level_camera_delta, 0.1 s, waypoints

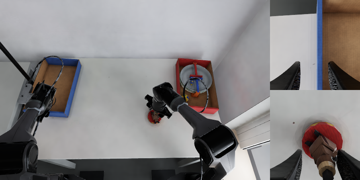R 126 784 312, -4 100 0, 74 3 -68, 49. L -391 751 300, -40 92 3, 5 -1 100, 40. Camera 850, 3 87 48, 100 -3 0

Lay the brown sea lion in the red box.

R504500500498572498495 L500499501500501501501
